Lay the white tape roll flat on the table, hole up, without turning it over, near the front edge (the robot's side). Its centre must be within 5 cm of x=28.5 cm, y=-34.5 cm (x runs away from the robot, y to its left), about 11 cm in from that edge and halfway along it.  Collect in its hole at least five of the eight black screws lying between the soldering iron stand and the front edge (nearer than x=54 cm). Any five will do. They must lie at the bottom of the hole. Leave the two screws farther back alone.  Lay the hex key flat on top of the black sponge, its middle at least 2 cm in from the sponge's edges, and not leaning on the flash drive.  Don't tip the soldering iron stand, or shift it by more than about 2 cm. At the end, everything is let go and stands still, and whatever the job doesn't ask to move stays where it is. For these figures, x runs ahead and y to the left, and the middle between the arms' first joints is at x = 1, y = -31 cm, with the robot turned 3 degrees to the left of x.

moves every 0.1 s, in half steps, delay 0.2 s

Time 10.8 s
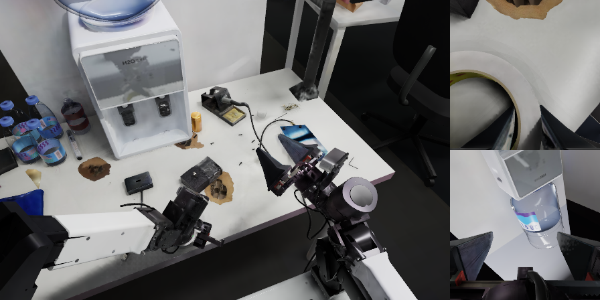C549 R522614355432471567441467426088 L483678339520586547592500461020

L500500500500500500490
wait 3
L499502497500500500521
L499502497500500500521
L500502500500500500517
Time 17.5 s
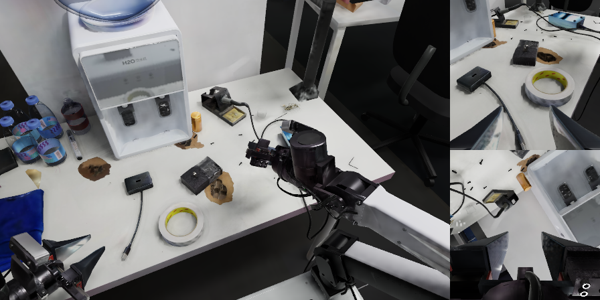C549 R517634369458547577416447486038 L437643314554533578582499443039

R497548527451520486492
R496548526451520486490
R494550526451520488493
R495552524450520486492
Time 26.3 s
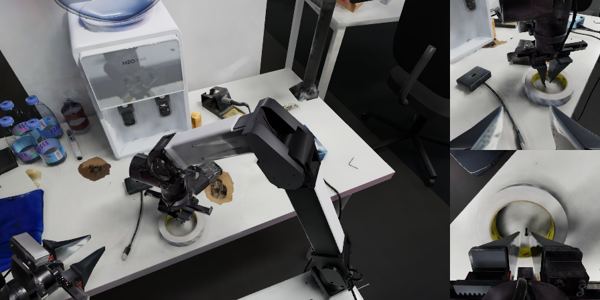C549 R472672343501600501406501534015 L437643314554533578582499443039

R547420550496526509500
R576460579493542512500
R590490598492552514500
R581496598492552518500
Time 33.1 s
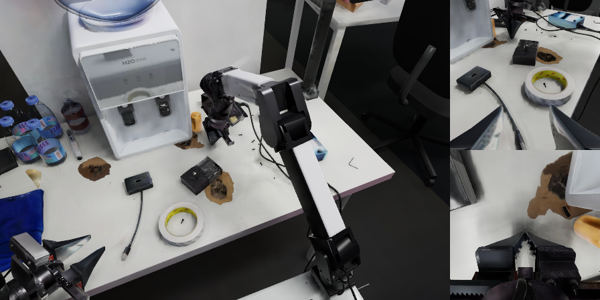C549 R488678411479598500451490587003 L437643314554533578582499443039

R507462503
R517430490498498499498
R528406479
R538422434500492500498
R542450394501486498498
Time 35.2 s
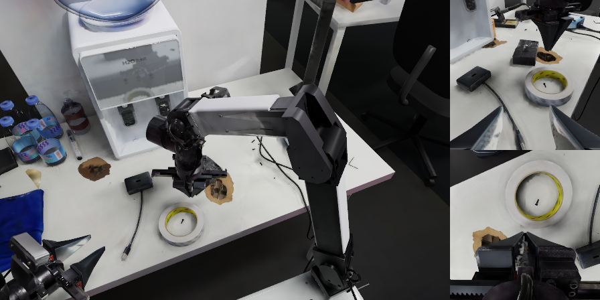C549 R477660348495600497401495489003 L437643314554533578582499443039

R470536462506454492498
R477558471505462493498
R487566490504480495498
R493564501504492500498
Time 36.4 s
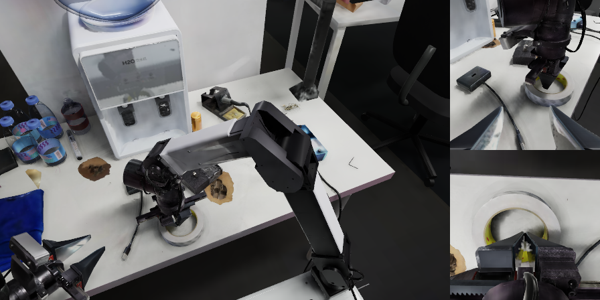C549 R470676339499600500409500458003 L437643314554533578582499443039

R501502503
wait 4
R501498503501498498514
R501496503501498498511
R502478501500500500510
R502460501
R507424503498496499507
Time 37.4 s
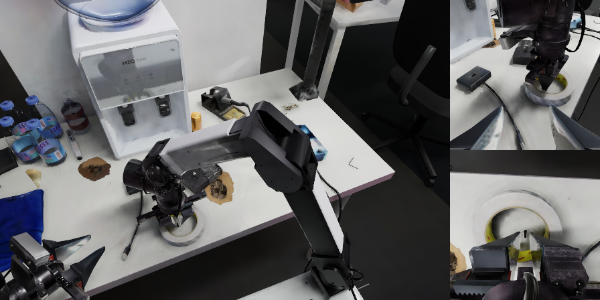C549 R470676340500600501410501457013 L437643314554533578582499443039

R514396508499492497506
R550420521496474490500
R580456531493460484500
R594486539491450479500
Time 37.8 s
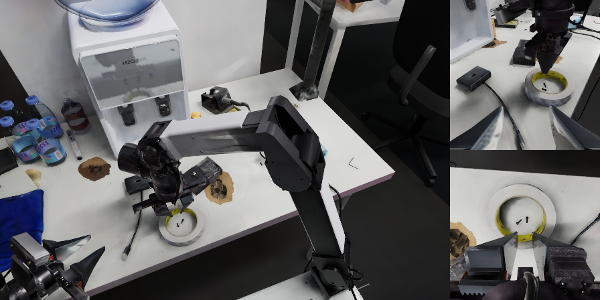C549 R474660343503600500414502449019 L437643314554533578582499443039

R594494541492446482500
R590496539492444484500
R589496541492444484500
R587496547492444484500
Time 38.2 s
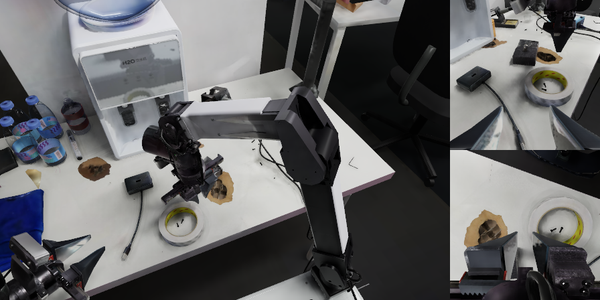C549 R490660350514599497431507428019 L437643314554533578582499443039

R584498548492444484500
R579498556492444484500
R572500562492444482500
R564502572492444482500
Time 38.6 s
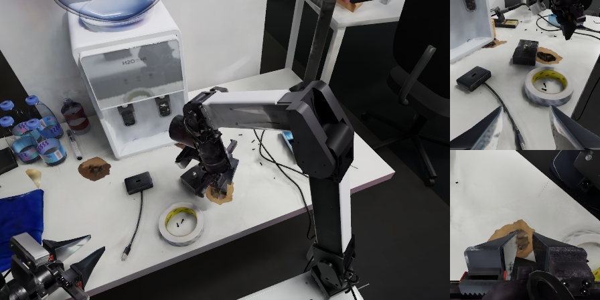C549 R507660362525597499463509408019 L437643314554533578582499443039

R559506578491444481500
R548508593490444483500
R539508605490444483500
R530510610492446484500
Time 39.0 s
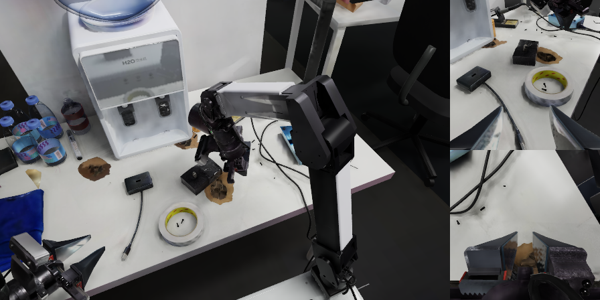C549 R516661375534594503491507401019 L437643314554533578582499443039

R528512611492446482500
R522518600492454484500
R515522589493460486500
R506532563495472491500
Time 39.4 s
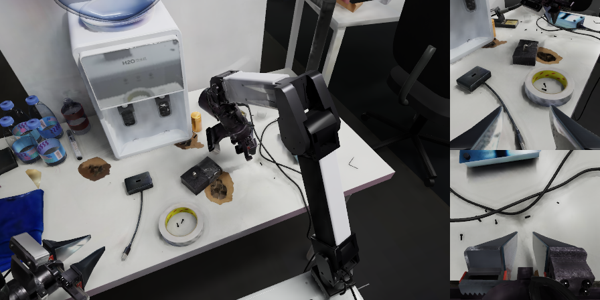C549 R521665398542590512525501403019 L437643314554533578582499443039

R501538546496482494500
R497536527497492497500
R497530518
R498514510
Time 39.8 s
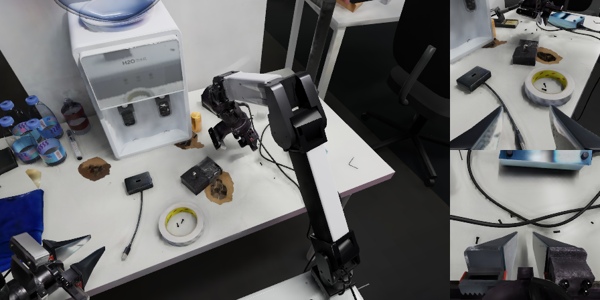C549 R521672406544589514535498406019 L437643314554533578582499443039

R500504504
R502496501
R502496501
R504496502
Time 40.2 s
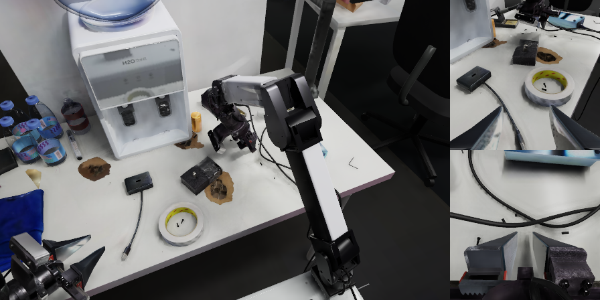C549 R521674407543589514535498406019 L437643314554533578582499443039

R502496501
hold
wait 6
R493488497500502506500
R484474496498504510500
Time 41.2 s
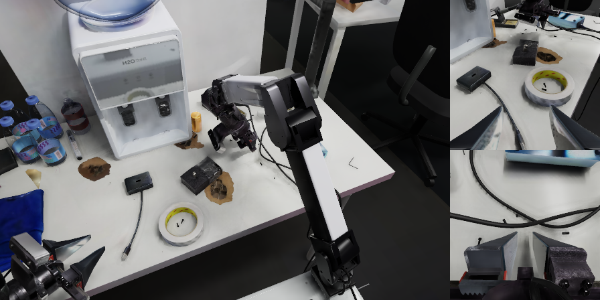C549 R521673407544589514535498406019 L437643314554533578582499443039

R458474508494510526500
R437476522490514539500
R434496525485518548500
R440508519483518547500
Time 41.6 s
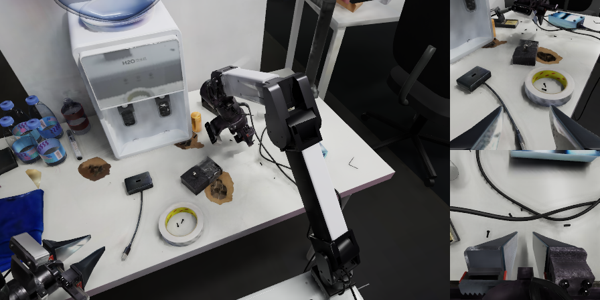C549 R514668410532594512532501405019 L437643314554533578582499443039

R449516518484518545500
R455522520485516541500
R468526515489510528500
R482526508494506515500
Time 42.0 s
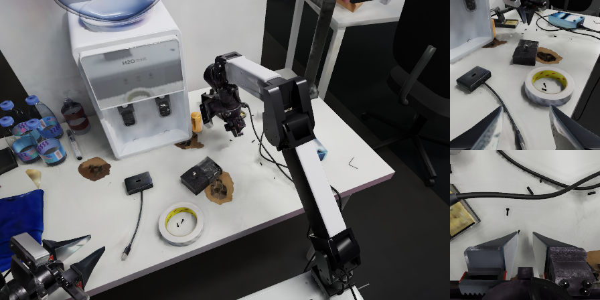C549 R506671416505600500520499402019 L437643314554533578582499443039

R490516502497502507500
R490508502498502506500
R492504499
R493502497
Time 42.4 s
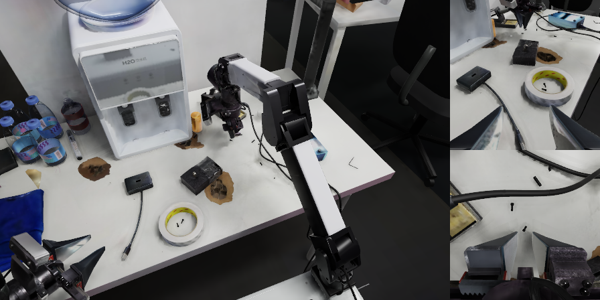C549 R505673417502600499519498402019 L437643314554533578582499443039

R493500497
R493500497
R493502497
R493502497
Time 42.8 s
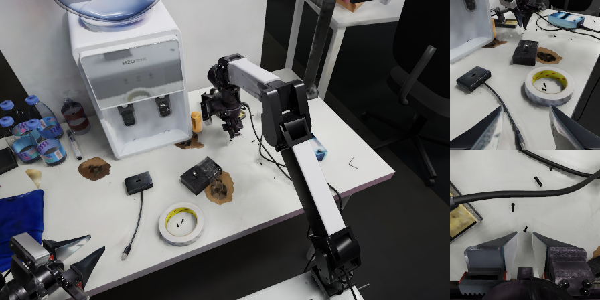C549 R505673417502600499519498402019 L437643314554533578582499443039

R493502497
R493502497
R493502497
R493502497
R493502497
R493502497
R494502498
R496502498
R496502498
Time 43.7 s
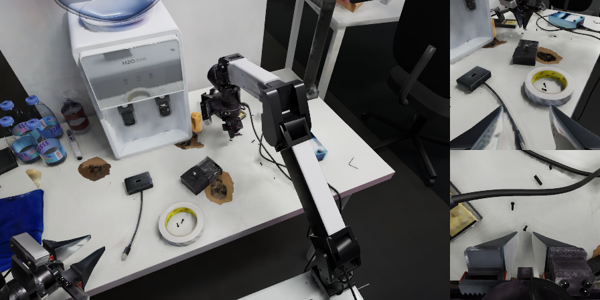C549 R505673416501600498519498402019 L437643314554533578582499443039

R496502498
R494502498
R494502498
hold
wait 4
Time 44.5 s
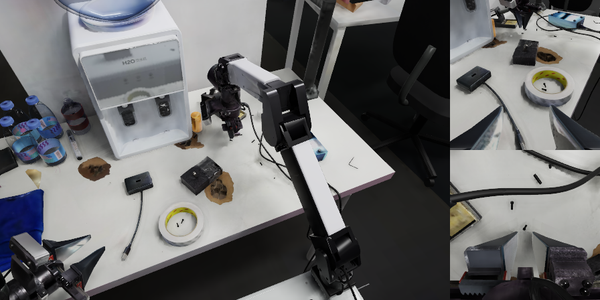C549 R504673416501600498518498402019 L437643314554533578582499443039

hold
R500506500
R501512498
R502514496
R501512498
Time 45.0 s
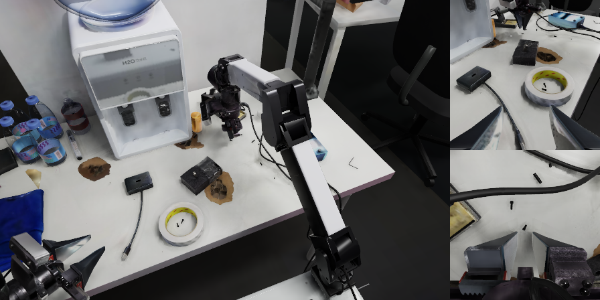C549 R504676416501600497518497402019 L437643314554533578582499443039

R500508500
R499502502
R498498504
R498500504
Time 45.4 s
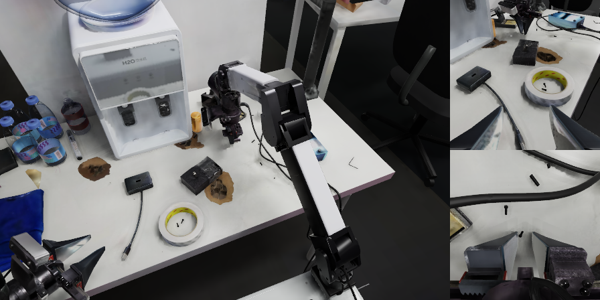C549 R505679415501600496518496402019 L437643314554533578582499443039

R498502504
R500500500500500500500
hold
hold
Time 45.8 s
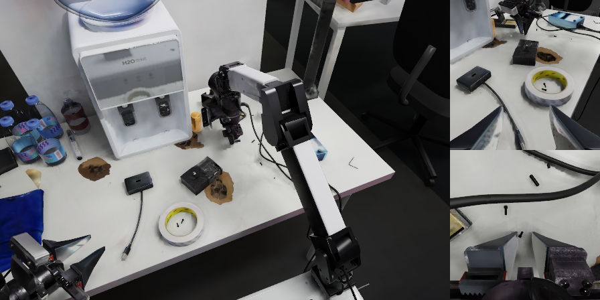C549 R505679415501600497518497402019 L437643314554533578582499443039

hold
R500500500500500500480
R500500500500500500480
R500500500500500500491
hold
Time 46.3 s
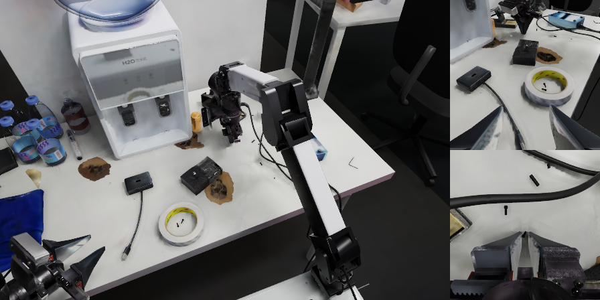C549 R505679415501600497518497402005 L437643314554533578582499443039

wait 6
R502482496
R503466493
R504434476
R502408464504500502496
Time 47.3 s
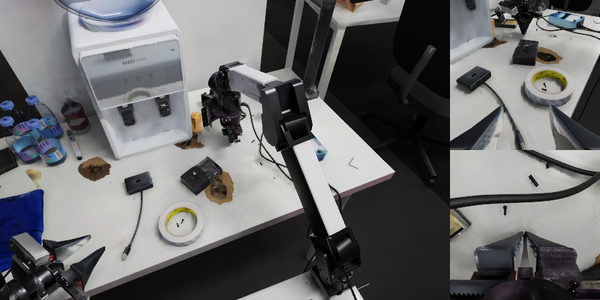C549 R505676414502600495518495402005 L437643314554533578582499443039

R499420424
R500448390502498501496
R489468374
R481474378506498502496
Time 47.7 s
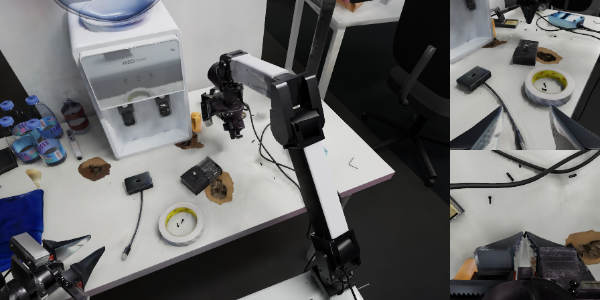C549 R506665400502600495519495402005 L437643314554533578582499443039

R464480382506498502496
R453484383506496502496
R437490390504496502496
R431492394504494502496
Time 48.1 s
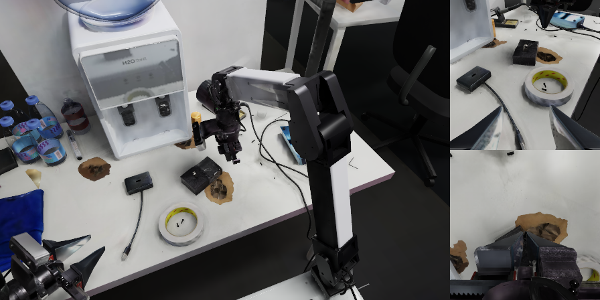C549 R500661376501600496523496403005 L437643314554533578582499443039

R425496400504496502496
R422496401504496500496
R426502411504496500496
R433510421503496499496
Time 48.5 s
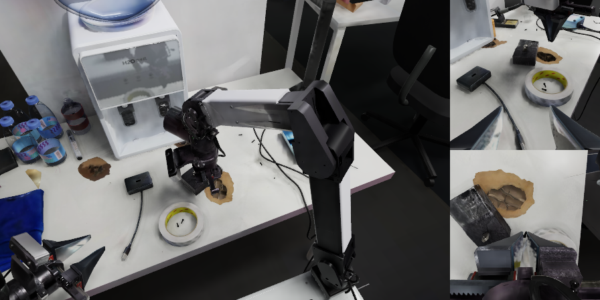C549 R485660354500600497529497404005 L437643314554533578582499443039

R456538449
R473560471
R488566493
R492560503
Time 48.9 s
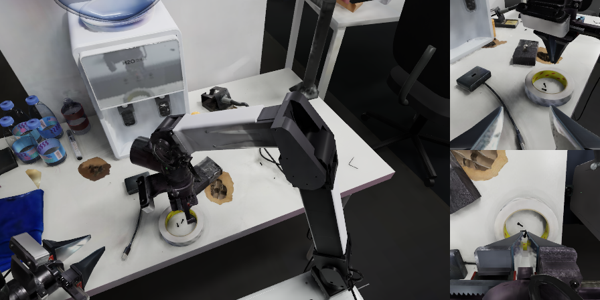C549 R476666342501600497531497405005 L437643314554533578582499443039

R495544507
R497534507
R497516507
R498506506
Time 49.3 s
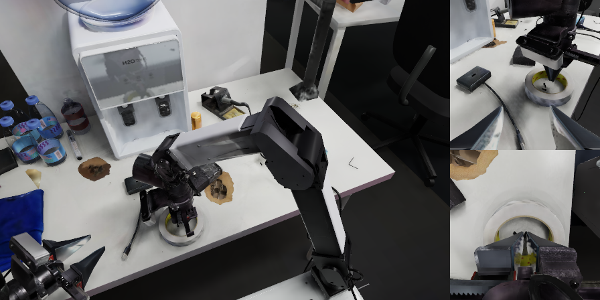C549 R475676342501600497530497405005 L437643314554533578582499443039

R500502506
R502502505
R502502505
R502500505
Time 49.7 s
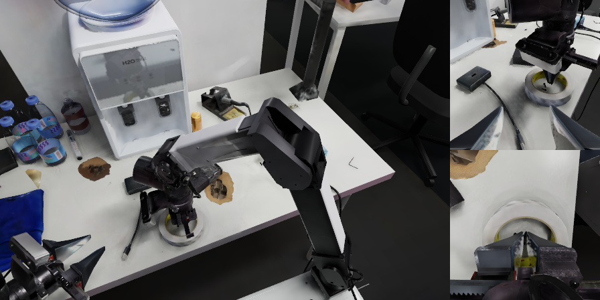C549 R475676342501600497530497405005 L437643314554533578582499443039

R500500504
R500500504
R500500506
R501500507
R500500504
R500500504
R500500504
R500500504
R500500504
R500500504
hold
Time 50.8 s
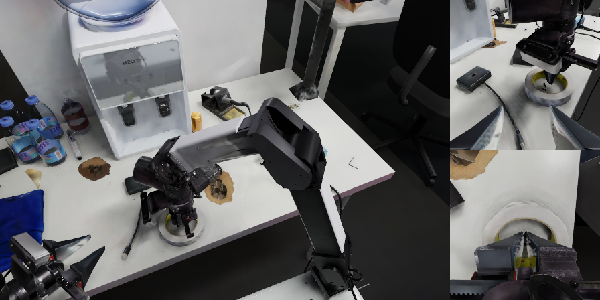C549 R475676342501600498530498405004 L437643314554533578582499443039

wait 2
R501498503500498500514
R500496500500498500509
R500476500500498500509
R500456500
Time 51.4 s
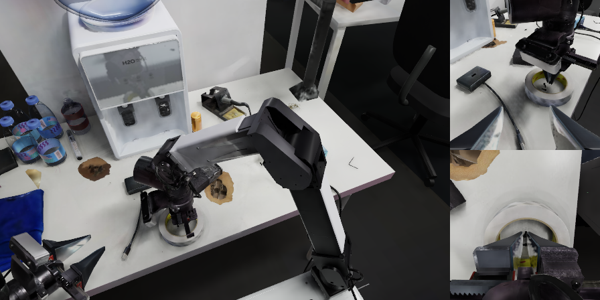C549 R475676342501600498530498405013 L437643314554533578582499443039

R508420506500498500507
R515396511501498498506
R558422543503496493500
R596462572505494487500
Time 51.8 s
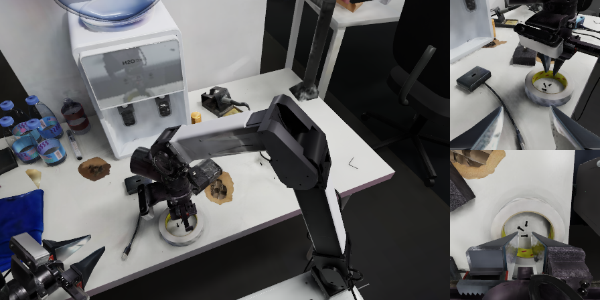C549 R475664344500600499531499405019 L437643314554533578582499443039

R618490592505492483500
R613496594506490485500
R604498595505488487500
R599500601506488485500
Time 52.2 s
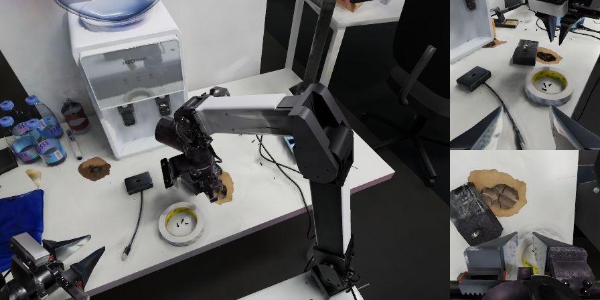C549 R497660362509600502532499405020 L437643314554533578582499443039

R583502614506486485500
R567506625503486486500
R543512632503486486500
R527512634503488486500
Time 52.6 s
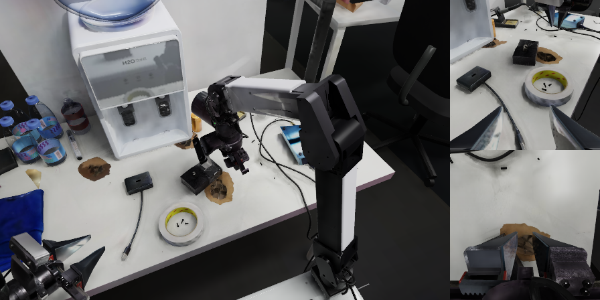C549 R511660384517598506537499407020 L437643314554533578582499443039

R510512628503490488500
R507512620501492487500
R505516599500492489500
R504522584500492489500
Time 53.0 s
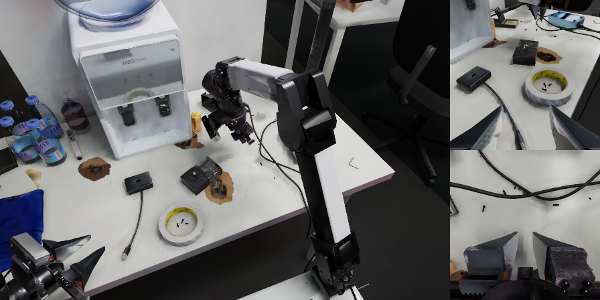C549 R512663407522597510540500408020 L437643314554533578582499443039

R502530559499494493500
R500540541498496495500
R499536523
R498530514
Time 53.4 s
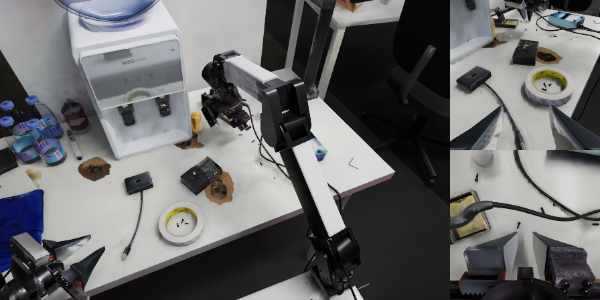C549 R512669421525596511543499410020 L437643314554533578582499443039

R500514506
R502502505
R503496503
R504496502
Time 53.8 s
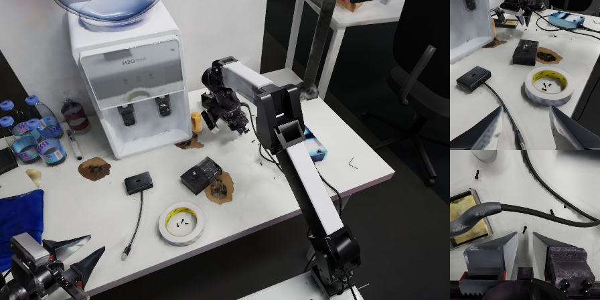C549 R512674422526596510543498410020 L437643314554533578582499443039

R502498501
hold
R504504500
R507510499
R507512499
R506506502
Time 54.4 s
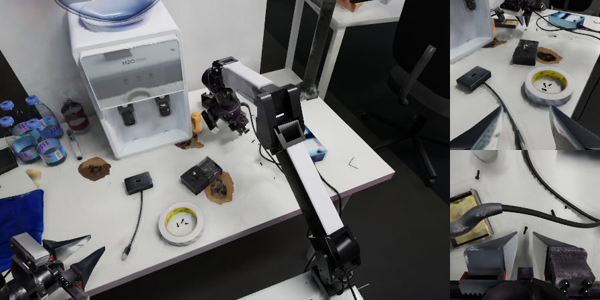C549 R512676422527596509543497410020 L437643314554533578582499443039

R506504502503500499500
R505500504
R503498503
R503500503
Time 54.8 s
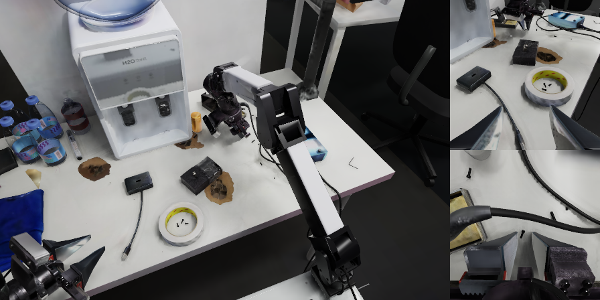C549 R513678422527596509543496410020 L437643314554533578582499443039

R500500500500500500500
hold
hold
hold
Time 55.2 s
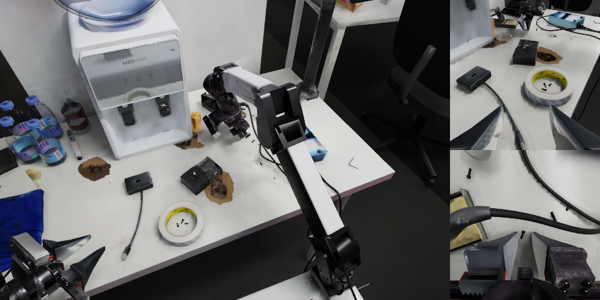C549 R513678422527596509543497410020 L437643314554533578582499443039

R500500500500500500480
R501500498500500500480
R501500498500500500491
hold
hold
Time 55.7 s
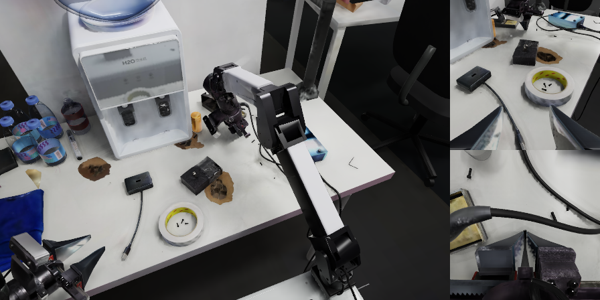C549 R513678422527596510543497410003 L437643314554533578582499443039

hold
hold
hold
hold
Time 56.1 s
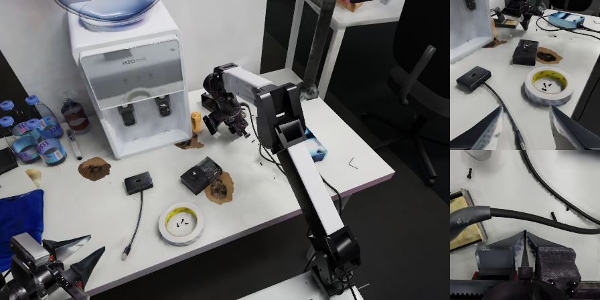C549 R513678422527596510543497410003 L437643314554533578582499443039

hold
R502482494
R502464490
R503434473
R500410457
R496424416500500506498
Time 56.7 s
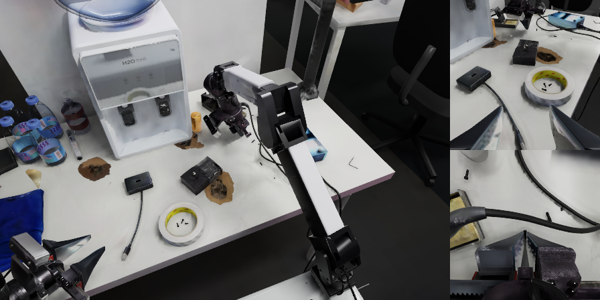C549 R514674420527596508543496410003 L437643314554533578582499443039

R494454383498500510498
R489476370497502512498
R483480374501502513498
R472484374500502515498
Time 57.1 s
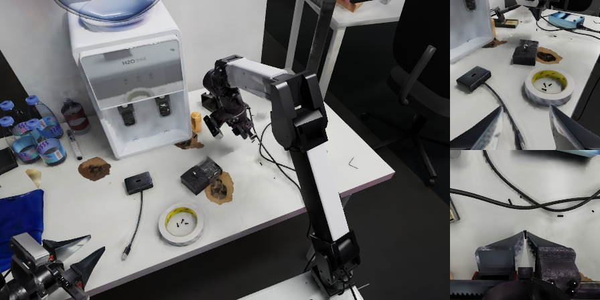C549 R514663399525597506544494410003 L437643314554533578582499443039

R461486374498502514498
R440488378498504516498
R427490383496504516498
R411494392495504517498
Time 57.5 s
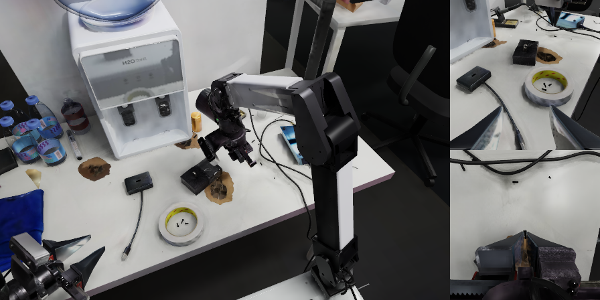C549 R507660371517598505545496411003 L437643314554533578582499443039

R403496399496504516498
R396498405494506515498
R390498409494506515498
R399506415493506512498
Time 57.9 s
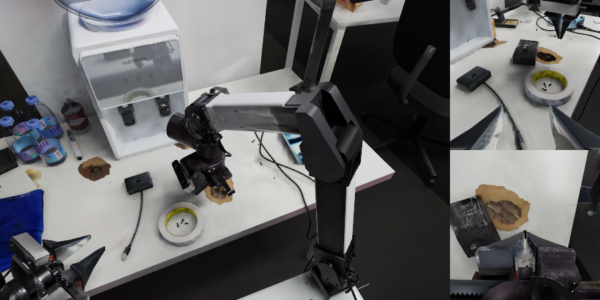C549 R489659352508600502545498411003 L437643314554533578582499443039

R405510420493506512498
R431536446496506509498
R454560466497504507498
R477568486
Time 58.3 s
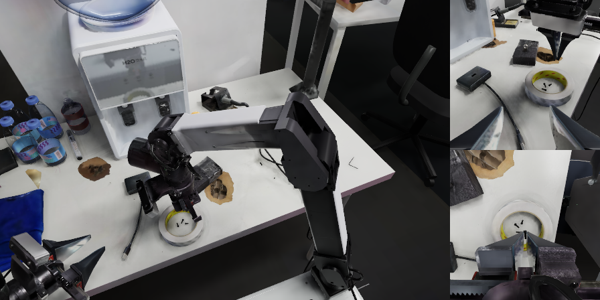C549 R475662339503600499545498410003 L437643314554533578582499443039

R485562494
R488546497
R487536499
R489518500
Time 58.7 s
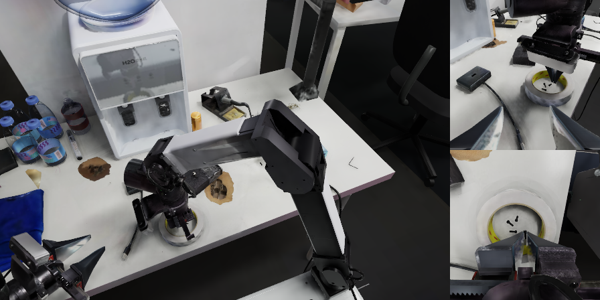C549 R473674338503600499544498410003 L437643314554533578582499443039

R492508499
R494502498
R494500498
R494500498
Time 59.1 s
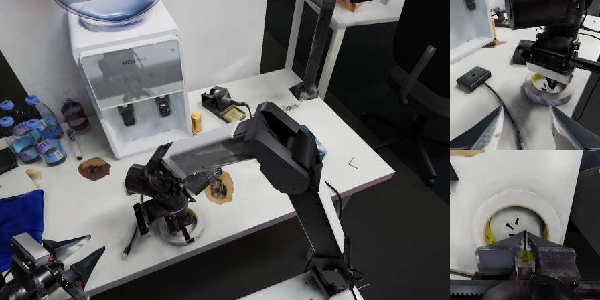C549 R473676338502600499544498410003 L437643314554533578582499443039

R494500498
R494500500
R492500499
R494500500
R494500500
R496500498
R496500498
R494500498
R496500498
R496500498
R496500498
R494500498
R496500498
hold
R496500500
R496500500
hold
R496500498
R496500498
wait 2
R498498499499500502514
R498496499499500502511
R498478499500500500510
R499460502
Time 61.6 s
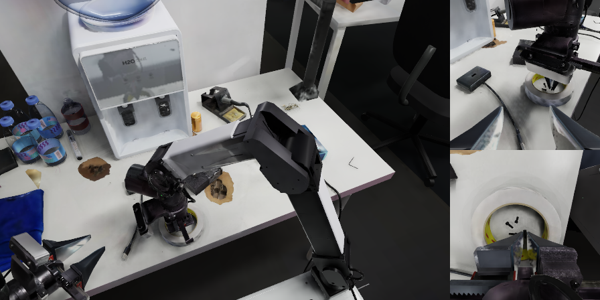C549 R472676338501600498543498410013 L437643314554533578582499443039

R507424505500500500507
R515400506500498500506
R558422533500492500500
R598458556501488498500
